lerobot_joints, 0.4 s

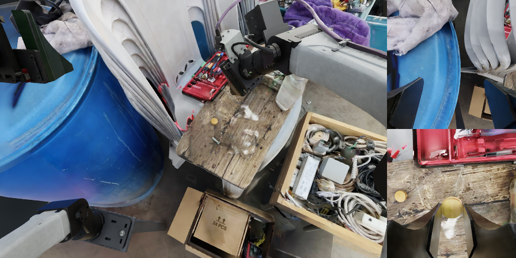R joints 32 128 106 -35 -16 -22, 440 -1 78, 31 52 -80, 86 -52 0, 30. L joints 17 59 75 -52 13 9, 276 364 305, 82 1 -57, 2 -100 0, 87. Camera 62 0 558, 42 18 -89, 20 -97 -10
{"right_j1.pos": 32.0, "right_j2.pos": 128.0, "right_j3.pos": 106.5, "right_j4.pos": -34.5, "right_j5.pos": -16.0, "right_j6.pos": -22.0, "right_grip.pos": 34, "left_j1.pos": 16.9, "left_j2.pos": 59.2, "left_j3.pos": 75.3, "left_j4.pos": -52.1, "left_j5.pos": 13.1, "left_j6.pos": 9.1, "left_grip.pos": 100}

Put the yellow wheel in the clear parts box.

{"right_j1.pos": 27.5, "right_j2.pos": 128.4, "right_j3.pos": 113.0, "right_j4.pos": -28.6, "right_j5.pos": -6.2, "right_j6.pos": -7.9, "right_grip.pos": 0, "left_j1.pos": 16.9, "left_j2.pos": 59.2, "left_j3.pos": 75.3, "left_j4.pos": -52.1, "left_j5.pos": 13.1, "left_j6.pos": 9.1, "left_grip.pos": 100}
